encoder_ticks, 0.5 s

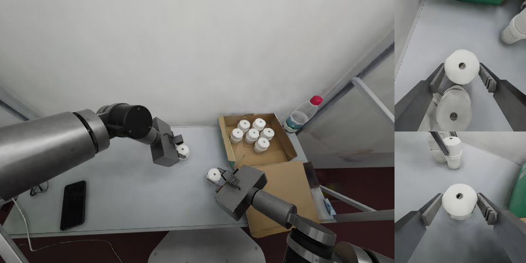R joints -92 105 -150 67 -37 -34 -143, 409 -12 60, 56 51 -65, 66 -75 -1, 47. L joints -132 -108 140 -23 -50 43 52, 508 109 60, 13 -49 -86, -96 -27 1, 48. Camera 260 78 584, 54 -5 -84, -4 -100 4
1004,3240,346,2807,1632,1660,422,47,545,825,3639,1791,1476,2540,2643,48

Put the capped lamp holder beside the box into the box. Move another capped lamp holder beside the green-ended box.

1005,3235,318,2887,1660,1571,406,36,574,889,3711,1630,1491,2589,2534,36
